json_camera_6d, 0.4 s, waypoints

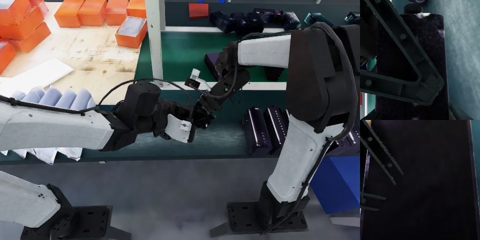R 41 -10 579, -71 63 32, 17 -28 94, 97. L 14 -11 571, 70 -11 71, -18 93 31, 42. Camera 563, 3 -57 -82
{"right": {"position": [0.041, -0.010, 0.579], "rotation": [-0.685, -0.723, -0.088, 0.174, -0.279, 0.944], "gripper": 0.097}, "left": {"position": [0.014, -0.011, 0.571], "rotation": [0.696, 0.347, -0.629, -0.180, 0.932, 0.315], "gripper": 0.042}}

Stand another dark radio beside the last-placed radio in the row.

{"right": {"position": [0.100, -0.064, 0.555], "rotation": [-0.682, -0.725, -0.097, 0.200, -0.313, 0.928], "gripper": 0.098}, "left": {"position": [0.027, -0.012, 0.571], "rotation": [0.749, 0.158, -0.643, -0.081, 0.986, 0.147], "gripper": 0.000}}
